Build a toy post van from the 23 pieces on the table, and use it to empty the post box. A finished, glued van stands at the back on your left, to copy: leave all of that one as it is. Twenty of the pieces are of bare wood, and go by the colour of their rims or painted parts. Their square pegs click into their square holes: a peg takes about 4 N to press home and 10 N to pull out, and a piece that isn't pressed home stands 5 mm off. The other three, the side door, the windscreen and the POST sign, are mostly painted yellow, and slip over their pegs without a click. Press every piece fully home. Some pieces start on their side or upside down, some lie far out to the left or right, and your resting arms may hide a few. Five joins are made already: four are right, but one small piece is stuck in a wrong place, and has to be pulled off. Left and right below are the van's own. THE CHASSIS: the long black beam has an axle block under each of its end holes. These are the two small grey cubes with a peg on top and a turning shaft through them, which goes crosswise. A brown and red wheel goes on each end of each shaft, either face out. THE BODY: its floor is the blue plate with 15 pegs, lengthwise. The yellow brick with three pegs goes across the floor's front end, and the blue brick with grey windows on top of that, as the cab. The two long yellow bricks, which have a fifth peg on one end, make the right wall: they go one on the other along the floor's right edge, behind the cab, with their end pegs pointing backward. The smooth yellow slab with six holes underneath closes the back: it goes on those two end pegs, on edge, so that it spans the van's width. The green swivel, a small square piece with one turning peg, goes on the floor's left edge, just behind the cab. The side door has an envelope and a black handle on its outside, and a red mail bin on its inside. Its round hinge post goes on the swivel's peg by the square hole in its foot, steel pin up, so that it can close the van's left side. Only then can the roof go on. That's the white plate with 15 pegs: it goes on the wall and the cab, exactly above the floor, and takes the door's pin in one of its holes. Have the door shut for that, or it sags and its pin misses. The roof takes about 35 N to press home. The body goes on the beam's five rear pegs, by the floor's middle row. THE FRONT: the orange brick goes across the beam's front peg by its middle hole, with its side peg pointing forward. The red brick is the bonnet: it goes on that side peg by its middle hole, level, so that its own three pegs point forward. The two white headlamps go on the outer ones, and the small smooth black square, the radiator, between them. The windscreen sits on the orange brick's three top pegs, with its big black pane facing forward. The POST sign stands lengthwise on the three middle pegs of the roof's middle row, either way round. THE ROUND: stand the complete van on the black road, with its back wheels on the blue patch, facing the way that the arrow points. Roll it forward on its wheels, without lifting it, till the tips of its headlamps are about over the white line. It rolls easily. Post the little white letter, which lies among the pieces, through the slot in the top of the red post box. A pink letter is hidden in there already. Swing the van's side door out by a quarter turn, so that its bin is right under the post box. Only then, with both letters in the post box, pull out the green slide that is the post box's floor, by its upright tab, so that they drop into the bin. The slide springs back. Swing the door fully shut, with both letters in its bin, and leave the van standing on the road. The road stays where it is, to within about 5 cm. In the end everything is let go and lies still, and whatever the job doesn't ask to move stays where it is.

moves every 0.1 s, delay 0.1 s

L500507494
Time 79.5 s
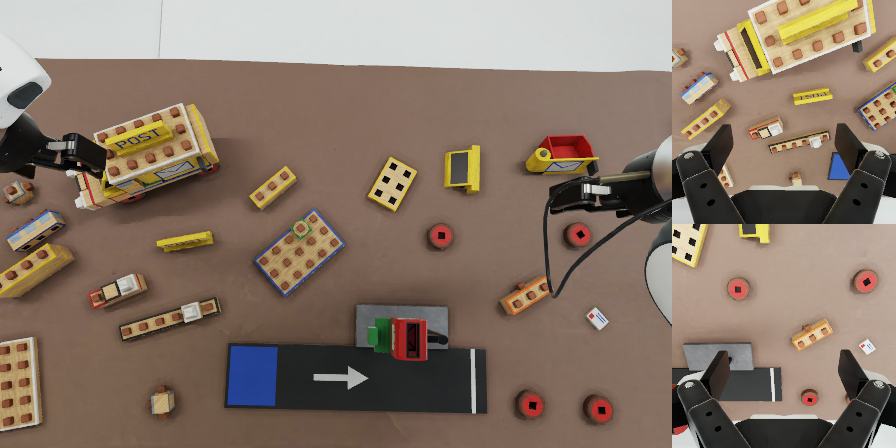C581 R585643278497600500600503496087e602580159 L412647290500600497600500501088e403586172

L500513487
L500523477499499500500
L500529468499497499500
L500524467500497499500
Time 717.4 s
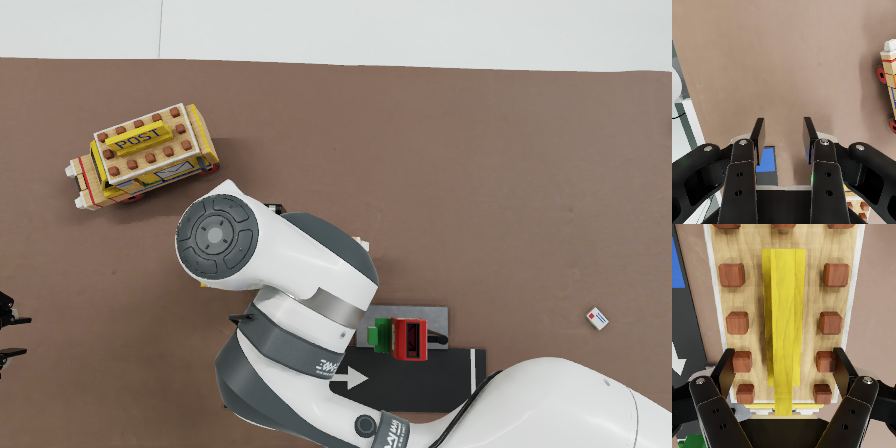C581 R480674262503600501503499600078e577606194 L400650236500600501507499600037e406581115

R460489479499499503490
R466489479499499503490
R469489473499499503490
R472489468499499503490
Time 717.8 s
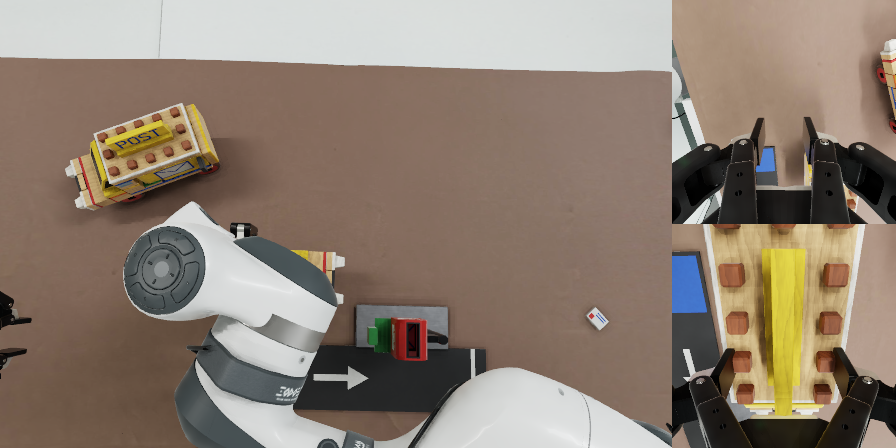C581 R469674253502600501503499600078e571608193 L400650236500600501507499600037e406581115

R477489471499499503490
R482489464499499503490
R487489458499499503490
R492488460499499503490
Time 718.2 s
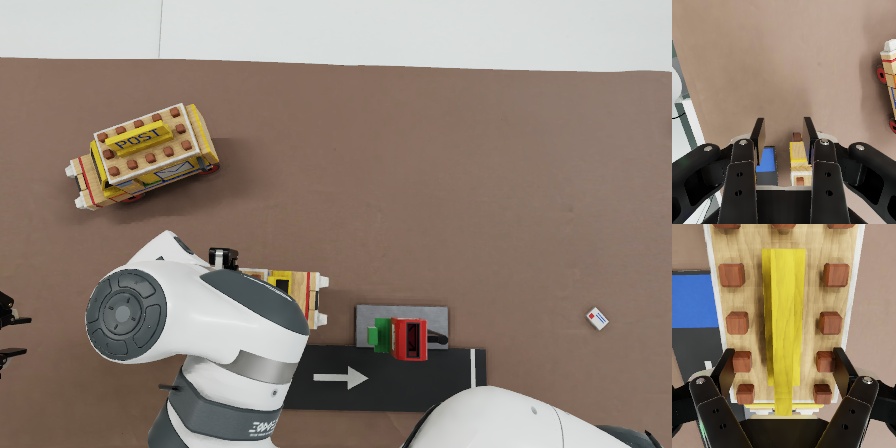C581 R463675244503600501504499600078e569607191 L400650236500600501507499600037e406581115

R497487456500499503490
R502486452499499503490
R504487455499499503490
R510487453498499503490
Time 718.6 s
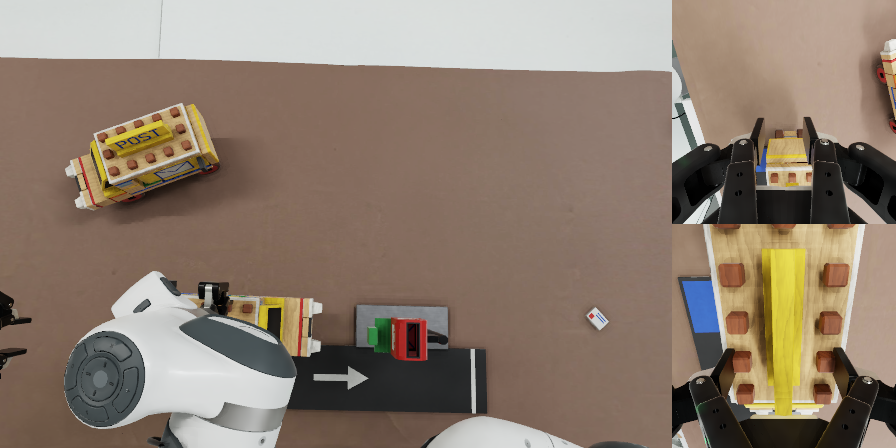C581 R461674234503600502503498600078e570604188 L400650236500600501507499600037e406581115

R513488453499499504490
R514489458499499504490
R521490459499500503490
R528491460499500503490
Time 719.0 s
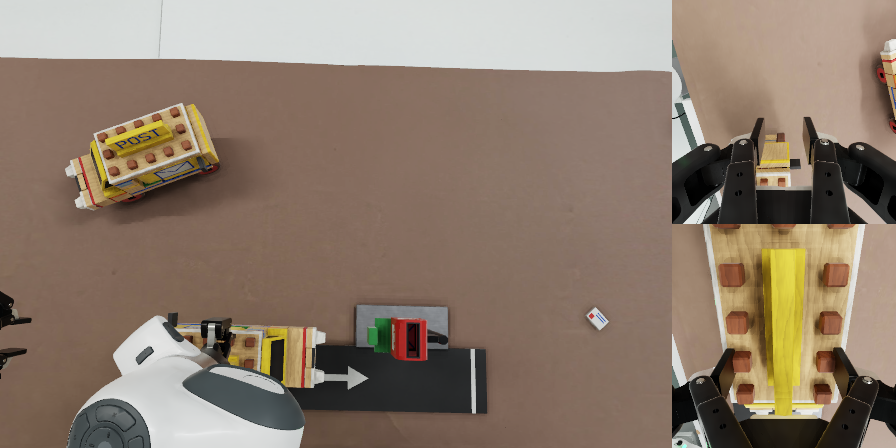C581 R464674220503600501502499600078e576596182 L400650236500600501507499600037e406581115

R527491465499500503490e527464455
R535492474500500503490e528462446
R541492483
R540491490501499503490
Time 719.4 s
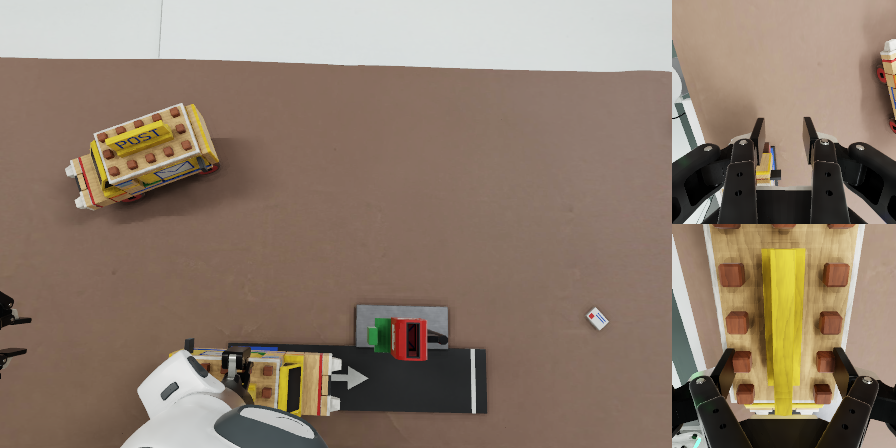C581 R472675211502600499503501600078e582588172 L400650236500600501507499600037e406581115

R538493496502499503490
R532495499503499503490
R525496500503499503490
R519496500502499503490
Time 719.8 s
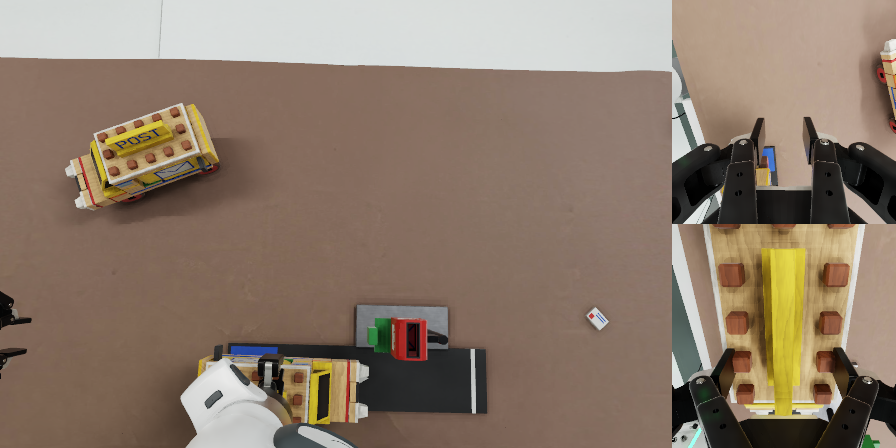C581 R482675210503600499504501600078e586582161 L400650236500600501507499600037e406581115

R513494501502499503490
R507494501501498504490
R503495502501498505490
R501496503501499505490
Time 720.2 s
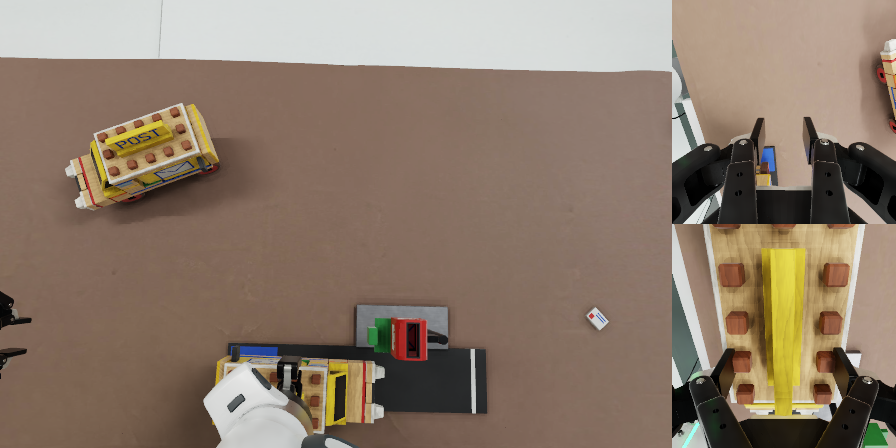C581 R488677209504600500504500600078e587580152 L400650236500600501507499600037e406581115

R501497504501499505490
R501497505501499505490
R499495505501499505490
R498492506501499504490
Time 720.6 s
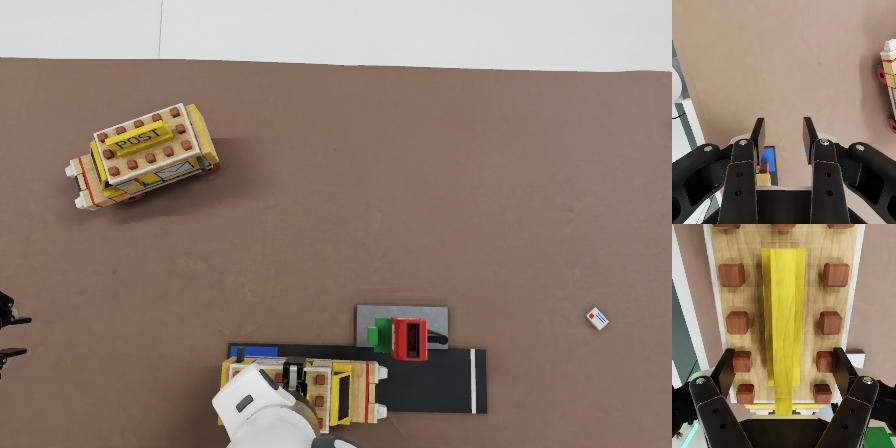C581 R490680208504600500504500600078e586580150 L400650236500600501507499600037e406581115

R496490506501499504490
R495488506501499505490
R495488506501499505490
R495488506501499505490
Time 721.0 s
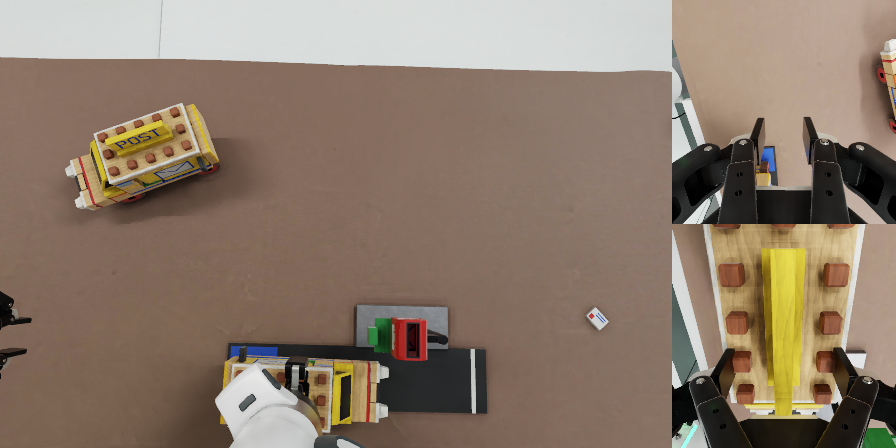C581 R490680209503600500504500600078e586580149 L400650236500600501507499600037e406581115

R497489505501499504490
R498492502
R499496500
hold
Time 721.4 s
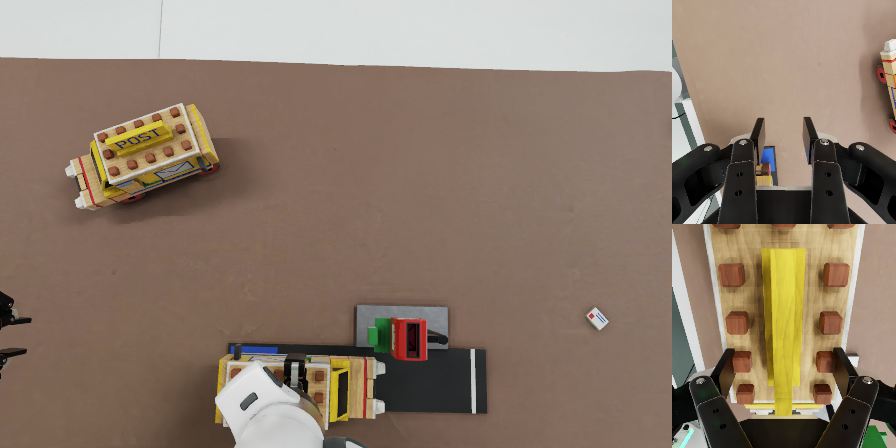C581 R489677210500600501503499600078e586579146 L400650236500600501507499600037e406581115

hold
R500503500
R499502500
hold
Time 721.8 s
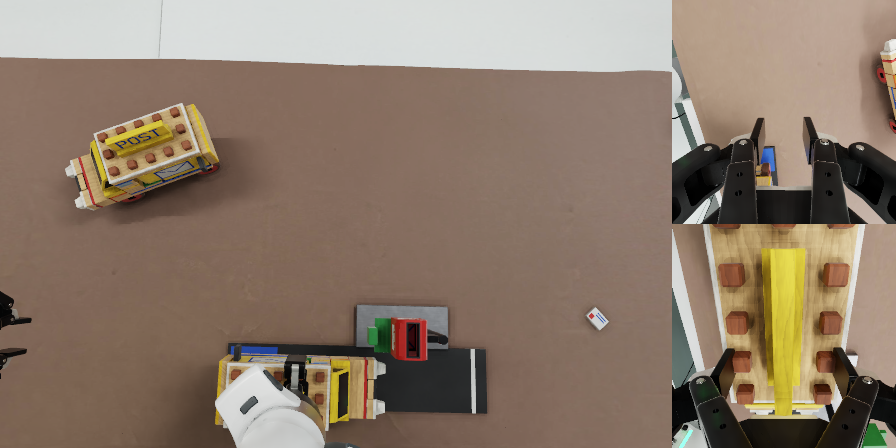C581 R489677210500600501503499600078e586579145 L400650236500600501507499600037e406581115

R498500500
R498500500
R498500499
R497503499
R496506499498499500490
R496508498
R496511498
R495512498498499499490
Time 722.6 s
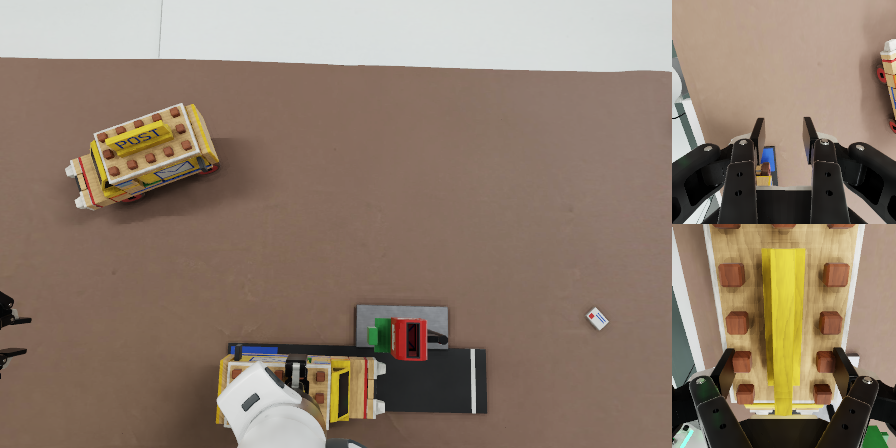C581 R489678210500600500503500600078e586579146 L400650236500600501507499600037e406581115

R495513499e503503525
R496513499
R495513499
R496512499
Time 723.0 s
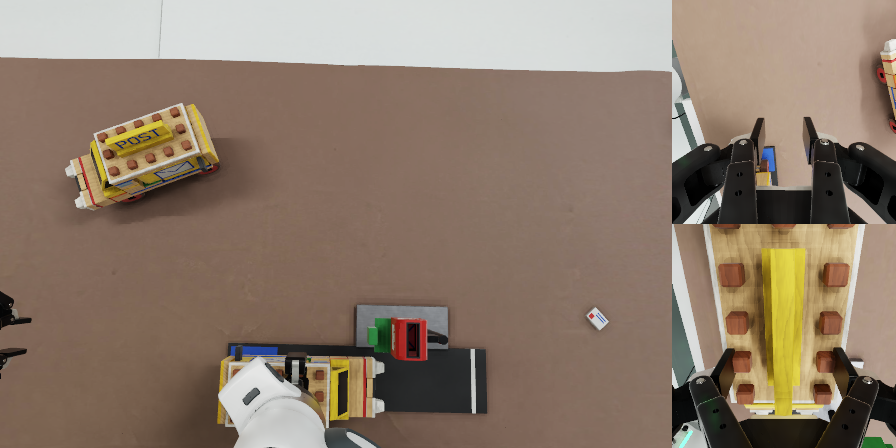C581 R489681210500600498501502600078e587580149 L400650236500600501507499600037e406581115

R496511499
R496508498
R497507498
R497507498
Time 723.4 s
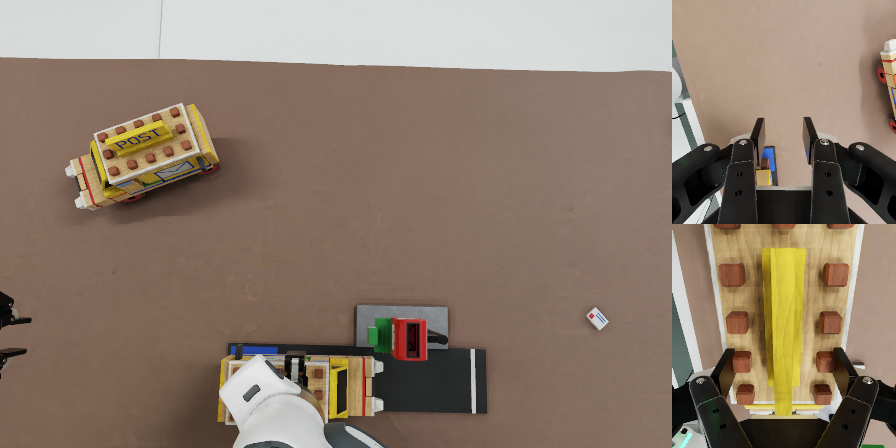C581 R489682210499600498501502600078e587580151 L400650236500600501507499600037e406581115

R498507498
R498507498
R498507498
R499507499
R501507499
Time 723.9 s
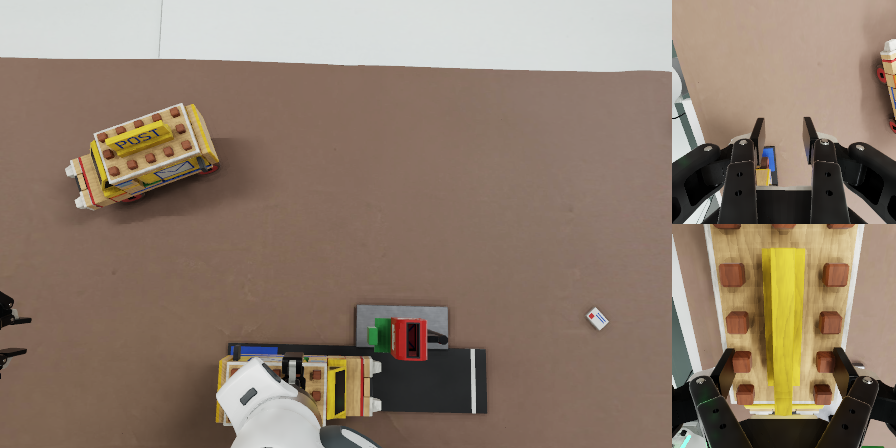C581 R488682209499600499501501600078e587580152 L400650236500600501507499600037e406581115

R502506500
R504506500
R505506500
R505506500
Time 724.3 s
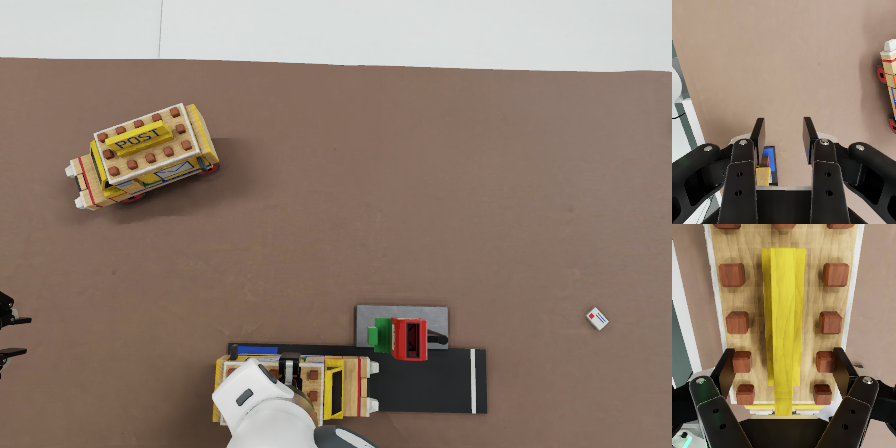C581 R487682210499600499502501600078e587580153 L400650236500600501507499600037e406581115

R506506500
R506506500
R504503500
R502500500500500500490
R502501500500500500514
R502501500500500500509
R502501500500500500509
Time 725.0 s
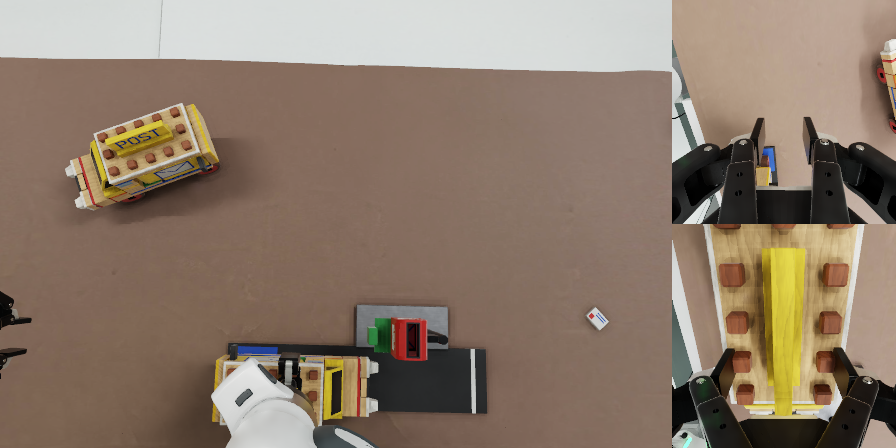C581 R487682210499600499502501600079e587580153 L400650236500600501507499600037e406581115

R502501500500500500507
R503501499
R503501499
R503501499
R503501499
R502501499
R502501498
R502501498
R502501498
hold
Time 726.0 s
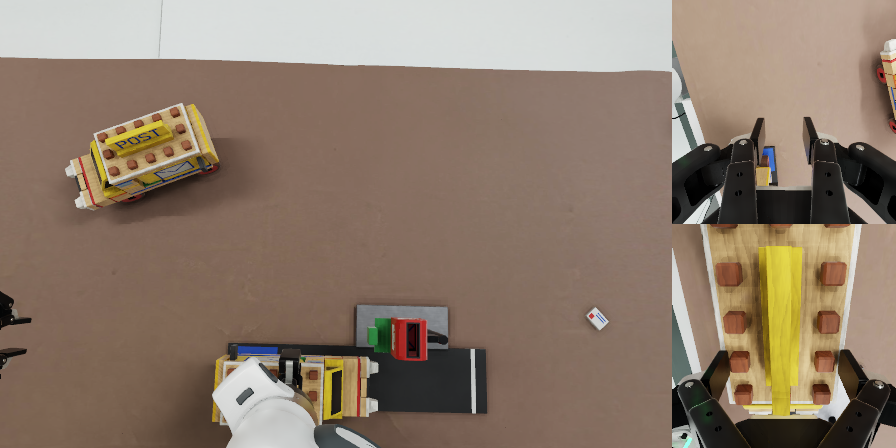C581 R487682210499600500503501600086e587580154 L400650236500600501507499600037e406581115

hold
hold
hold
hold
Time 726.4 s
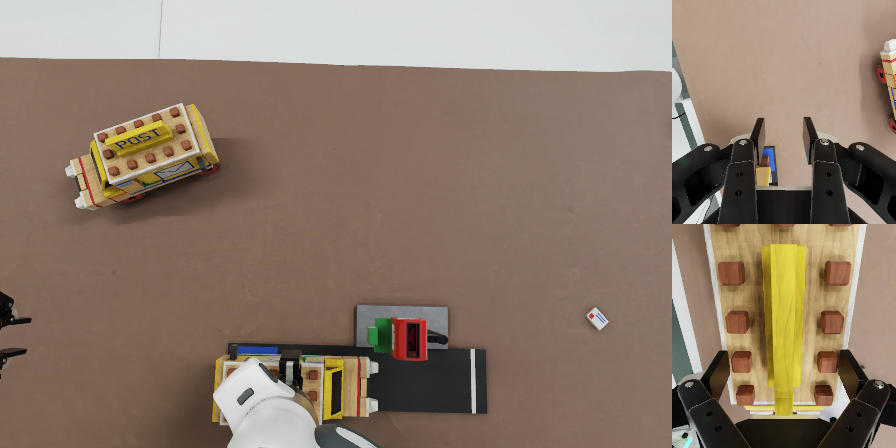C581 R487683209499600499502501600086e587580153 L400650236500600501507499600037e406581115

R501499501
hold
hold
hold
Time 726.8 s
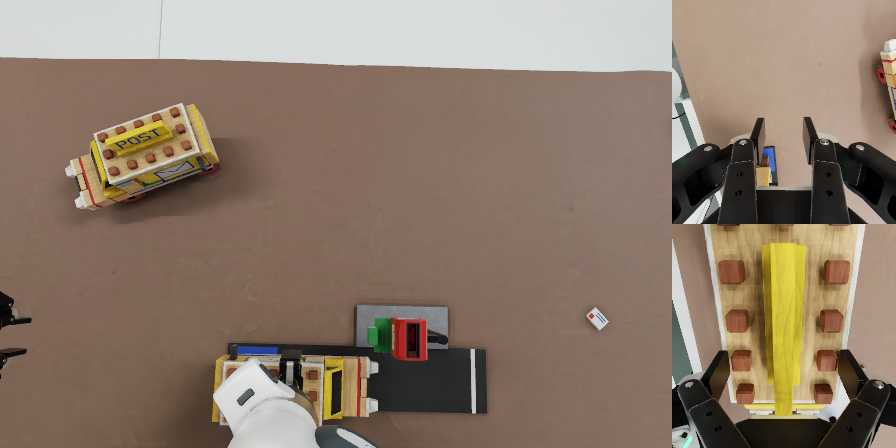C581 R487682209499600499502501600086e587580153 L400650236500600501507499600037e406581115

hold
hold
hold
R499490500 L508502496500500500516
R499480500 L516505492500500500516
